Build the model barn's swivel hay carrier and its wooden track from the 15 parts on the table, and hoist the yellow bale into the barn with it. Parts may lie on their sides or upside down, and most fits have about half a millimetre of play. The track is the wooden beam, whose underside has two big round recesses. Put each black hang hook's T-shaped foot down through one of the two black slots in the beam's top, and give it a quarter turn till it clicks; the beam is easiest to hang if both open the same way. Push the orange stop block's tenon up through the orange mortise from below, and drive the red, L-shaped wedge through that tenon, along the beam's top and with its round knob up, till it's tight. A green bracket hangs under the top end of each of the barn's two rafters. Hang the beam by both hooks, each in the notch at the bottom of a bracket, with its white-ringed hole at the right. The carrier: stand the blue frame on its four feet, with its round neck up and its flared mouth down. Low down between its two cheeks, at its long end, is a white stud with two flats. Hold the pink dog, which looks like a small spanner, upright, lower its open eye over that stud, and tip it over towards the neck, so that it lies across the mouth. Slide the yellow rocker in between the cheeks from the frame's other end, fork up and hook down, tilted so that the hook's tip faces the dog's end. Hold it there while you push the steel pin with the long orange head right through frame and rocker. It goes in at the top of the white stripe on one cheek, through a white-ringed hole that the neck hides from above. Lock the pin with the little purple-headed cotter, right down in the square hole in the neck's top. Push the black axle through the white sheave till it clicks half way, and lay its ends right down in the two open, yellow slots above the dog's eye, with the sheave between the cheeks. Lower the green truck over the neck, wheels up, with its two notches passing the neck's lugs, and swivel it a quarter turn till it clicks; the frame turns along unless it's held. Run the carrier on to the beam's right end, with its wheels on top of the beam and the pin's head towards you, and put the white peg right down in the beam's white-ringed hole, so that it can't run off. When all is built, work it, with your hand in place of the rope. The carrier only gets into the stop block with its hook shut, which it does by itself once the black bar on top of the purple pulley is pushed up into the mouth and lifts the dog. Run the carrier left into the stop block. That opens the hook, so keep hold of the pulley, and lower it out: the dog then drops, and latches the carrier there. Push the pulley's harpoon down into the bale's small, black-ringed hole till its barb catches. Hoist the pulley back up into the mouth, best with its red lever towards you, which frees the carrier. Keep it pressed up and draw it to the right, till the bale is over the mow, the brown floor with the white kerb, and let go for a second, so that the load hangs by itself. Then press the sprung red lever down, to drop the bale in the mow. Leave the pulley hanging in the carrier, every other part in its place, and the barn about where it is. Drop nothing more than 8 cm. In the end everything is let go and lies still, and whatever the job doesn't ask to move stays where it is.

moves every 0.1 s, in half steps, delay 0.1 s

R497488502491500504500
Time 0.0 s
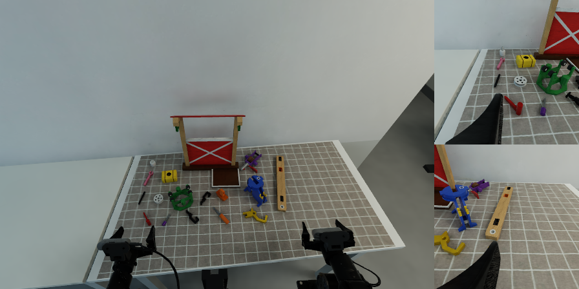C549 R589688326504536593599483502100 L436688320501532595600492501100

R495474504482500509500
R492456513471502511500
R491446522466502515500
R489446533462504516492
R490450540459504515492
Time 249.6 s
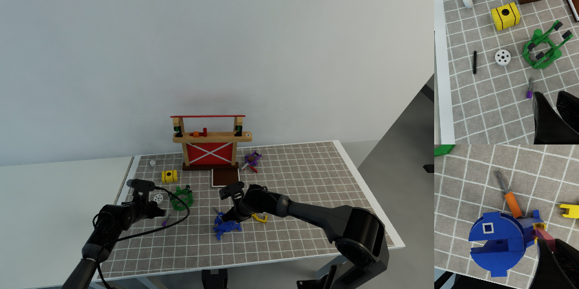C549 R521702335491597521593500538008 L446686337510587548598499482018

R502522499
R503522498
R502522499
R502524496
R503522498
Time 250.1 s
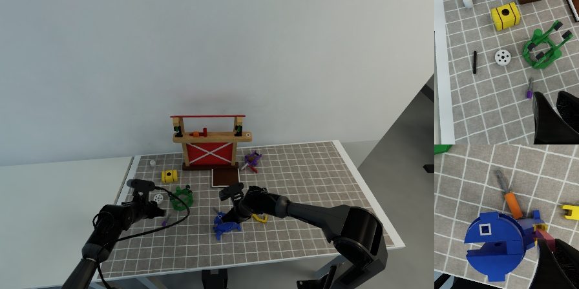C549 R521704335490597522592500539008 L446686337510587548598499482018

R503522498
R505518496
R505514496
R505512496
R505512496
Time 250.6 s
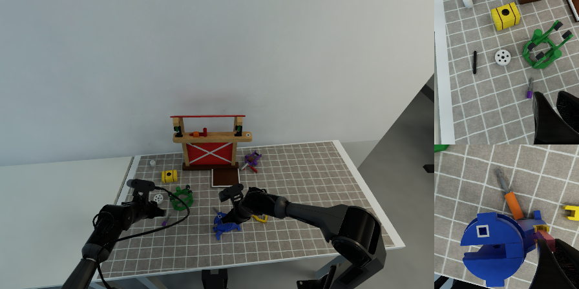C549 R520705335490597522592501539008 L446686337510587548598499482018

R505512496
R505510496
R503506498
R500500500
hold
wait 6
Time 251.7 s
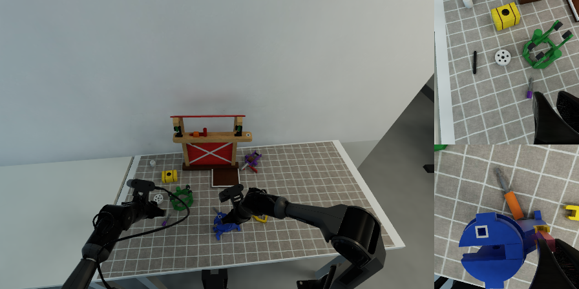C549 R520706335490597522592501539008 L446686337510587548598499482018

hold
R500500500501500502514
R500500500501500502511
R493500498500500500507
R485498493
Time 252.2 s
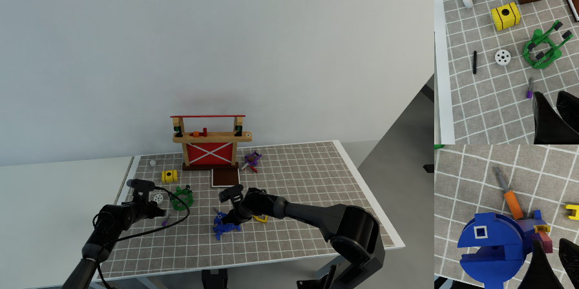C549 R521706335491597521592500538018 L446686337510587548598499482018

R486480491
R484460489504500505500
R491442487504500505500
R496428488505498506500
R495440494505500506500
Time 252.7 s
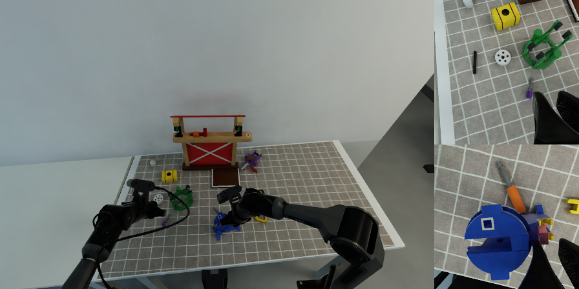C549 R520704333493598520592499539018 L446686337510587548598499482018

R495460496505500506500
R493476500505500506500
R493480500505498506500
R493480500503500508500
R493480500503500508500
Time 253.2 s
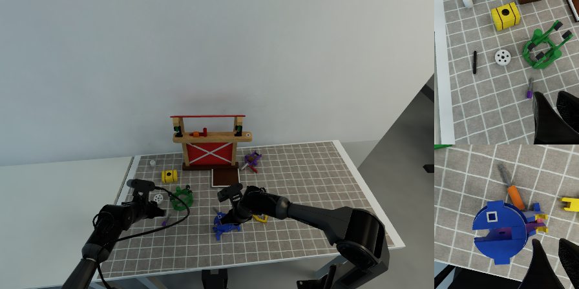C549 R520700332493598520592499538018 L446686337510587548598499482018

R493480500503500508500
R494480502505500506500
R494480502505500506500
R494480502505500506500
R494480502505498506500
R494480502505498506500
R494482502505498506500
R494482502505500506500
R494482502505500506500
R494482502505500506500
R494482502505498506500
R494482502505498506500
R494484502504498505500
R494488502
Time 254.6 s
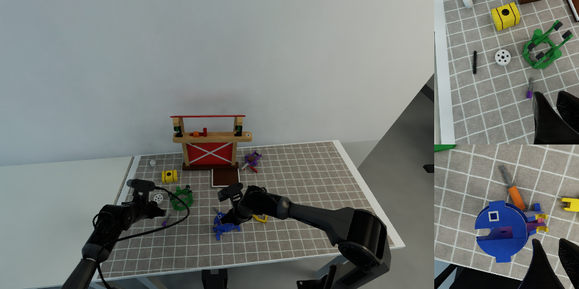C549 R520699332492597521592499538018 L446686337510587548598499482018

R494488502
R494488502
R494488502
R494488502
R494490502
R494492502
R496494501
R496494501
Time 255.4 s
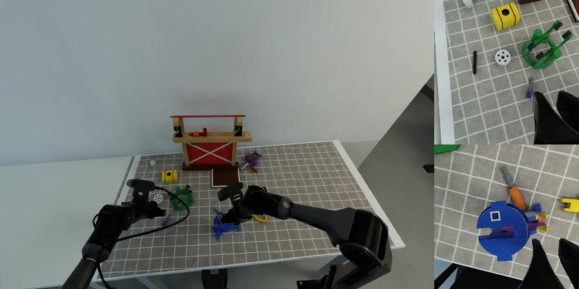C549 R520698332491597521592500538018 L446686337510587548598499482018

R497496502
R497496502
R497496502
R505504504492516503500
R514512505483534507500
R518516504474552512500
R524520502467564512500
R523520498462568513506
R522522496460570512506
R519522496458570511508
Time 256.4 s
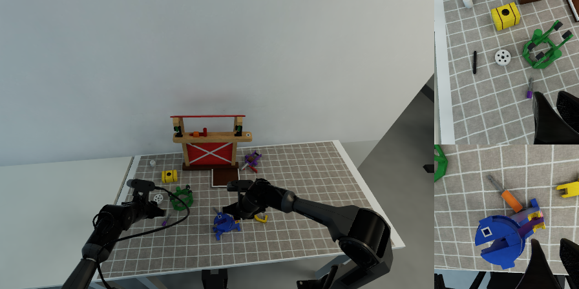C549 R522699333486599509599513503021 L446686337510587548598499482018

R518522497458570511505
R515520497457570512506
R512518499457570512500
R509518498455570513506
R506516498455570513500
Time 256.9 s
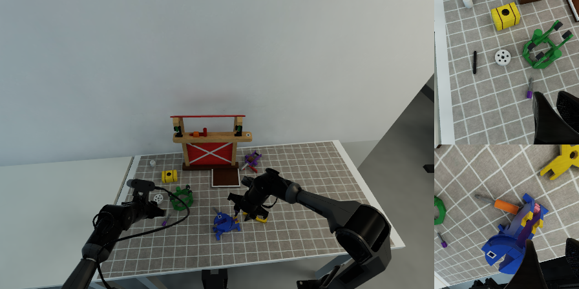C549 R523700334476597494586518453032 L446686337510587548598499482018

R501518502455568513507
R496518505455566513505
R492524506458560514500
R491526504461554511500
R484536499469542508500
